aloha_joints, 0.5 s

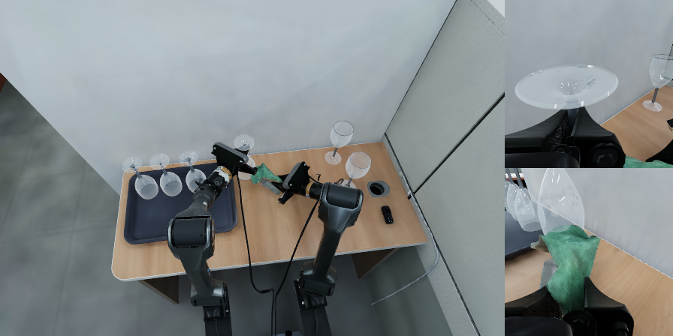R joints -24 114 -44 -84 -60 28, 385 -100 64, 58 70 -41, 77 -64 -1, 25. L joints -6 99 -48 49 -44 -31, 449 5 199, 79 -59 -19, -60 -80 -2, 7. Camera -173 26 1047, 54 -4 -84, -11 -99 -3
[-0.107, 1.733, -0.843, 0.850, -0.768, -0.544, 0.07, -0.425, 1.995, -0.764, -1.471, -1.047, 0.488, 0.25]

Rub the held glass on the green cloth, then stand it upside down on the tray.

[-0.572, 1.708, -0.806, -0.743, -0.743, 0.503, 0.00, -0.426, 1.995, -0.764, -1.470, -1.047, 0.488, 0.00]
